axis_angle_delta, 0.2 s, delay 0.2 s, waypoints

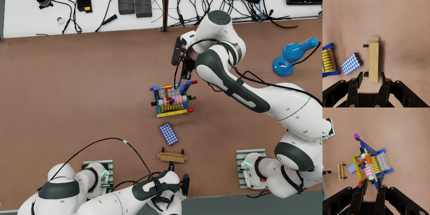R 505 -55 388, -16 20 -97, 94 -26 -21, 29. L 31 31 109, 43 -8 -90, -89 15 -44, 52. Camera 237 72 1203, 14 -1 -99, -7 -100 0

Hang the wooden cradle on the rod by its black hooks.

right position: 0.0 0.0 0.0; rotation: -0.20 0.42 0.89 0.3; gripper: 3.0
left position: 0.4 -1.2 -1.4; rotation: 0.31 0.81 -0.51 0.7; gripper: 5.2
